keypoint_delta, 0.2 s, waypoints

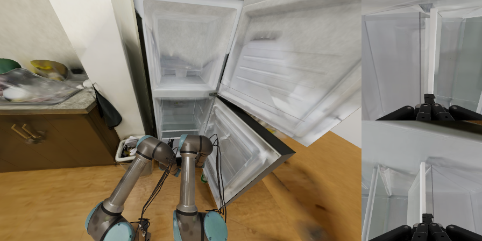R 162 911 773, 26 24 94, 3 97 -26, 0. L -44 911 754, 26 24 94, -3 -97 26, 0. Camera 1305, 3 64 77, 100 -5 0

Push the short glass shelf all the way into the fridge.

R500498497500495502501503500 L500499500500497502501505499
